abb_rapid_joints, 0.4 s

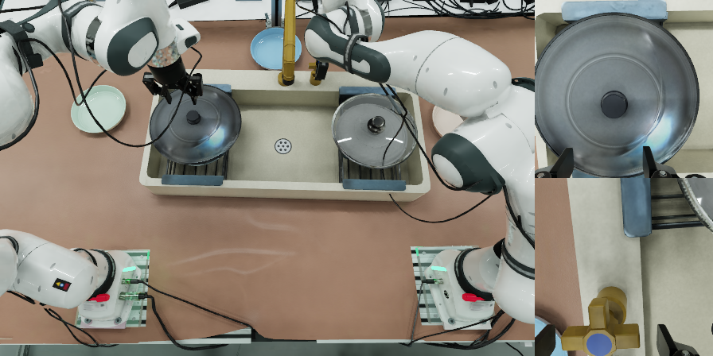R joints 48 39 -22 -79 16 120 120, 628 -124 180, 5 4 -100, -99 12 -5, 89. L joints -20 -7 -9 -121 -3 111 -26, 433 268 303, -3 1 -100, -4 -100 -1, 65. Camera -38 30 1035, 32 1 -95, 0 -100 -2
T_ROB_R: MoveAbsJ [48.2,38.8,-21.9,-79.1,16.4,120.1,120.2], vmax, fine, tool0;
T_ROB_R: g_MoveTo 88.8;
T_ROB_L: MoveAbsJ [-20.3,-6.8,-9.1,-120.9,-2.8,111.0,-26.2], vmax, fine, tool0;
T_ROB_L: g_MoveTo 64.6;

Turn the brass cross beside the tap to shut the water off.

T_ROB_R: MoveAbsJ [48.1,35.5,-22.7,-74.0,14.4,111.8,118.3], vmax, fine, tool0;
T_ROB_R: g_MoveTo 88.6;
